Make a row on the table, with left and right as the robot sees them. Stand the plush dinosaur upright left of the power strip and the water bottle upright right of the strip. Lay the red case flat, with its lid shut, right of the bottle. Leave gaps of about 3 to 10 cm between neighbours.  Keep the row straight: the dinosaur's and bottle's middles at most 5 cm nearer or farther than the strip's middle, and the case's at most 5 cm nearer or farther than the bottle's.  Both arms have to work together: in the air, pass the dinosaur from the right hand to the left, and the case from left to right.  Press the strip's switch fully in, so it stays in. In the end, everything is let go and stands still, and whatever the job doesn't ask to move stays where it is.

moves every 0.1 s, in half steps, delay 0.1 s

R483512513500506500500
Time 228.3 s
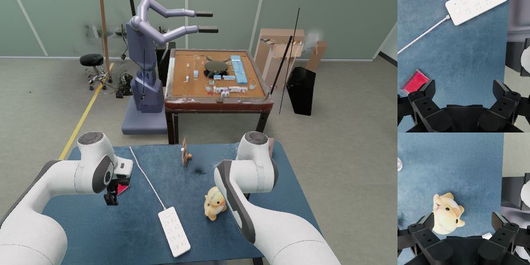C545 R549692358502600502503502400085e551610238 L425694353500600500503500400085e427610235

R468524524500512502500
R458534533498514502500
R460532533498514502500
R462526532498514500500
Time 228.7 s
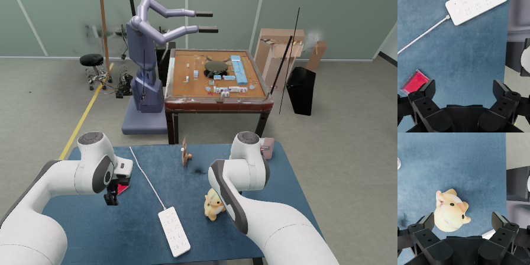C545 R543697363501600501495501400085e550607244 L425694353500600500503500400085e427610235

R460528529500512500500
R460530529500512502500
R462532530500514502500
R479518519498508500500
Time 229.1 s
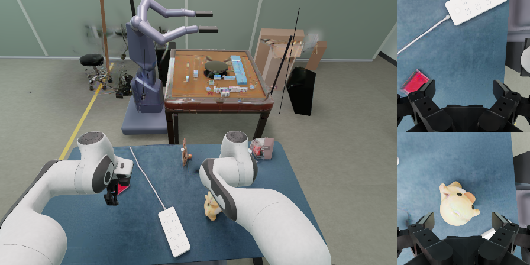C545 R535703368501600501485501401085e549604254 L425694353500600500503500400085e427610235

R483520515498506500500
R487522511500508502500
R483530513500508502500
R489520509
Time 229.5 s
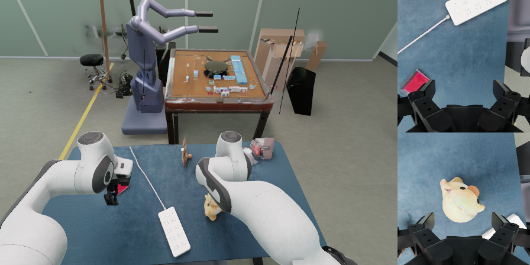C545 R532708372500600500479500402085e548603260 L425694353500600500503500400085e427610235

R496514504
R500514500
R500520500
R498520500500502500500
